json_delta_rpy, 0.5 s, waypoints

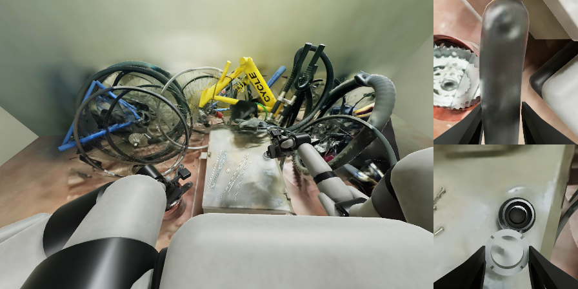R 573 -237 340, 46 11 -88, 20 -98 -1, 39. L 331 253 316, 16 -14 -98, -68 -73 0, 34. Base. Camera 66 64 935, 69 1 -72, 3 -100 0

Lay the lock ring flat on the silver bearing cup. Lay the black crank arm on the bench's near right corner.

{"right": {"position": {"x": -0.6, "y": -13.6, "z": -1.7}, "rotation": {"roll": -0.2, "pitch": 0.2, "yaw": -1.8}, "grip": 0.00}, "left": {"position": {"x": 2.6, "y": -6.2, "z": 2.2}, "rotation": {"roll": -0.2, "pitch": -0.3, "yaw": -0.8}, "grip": 0.00}}
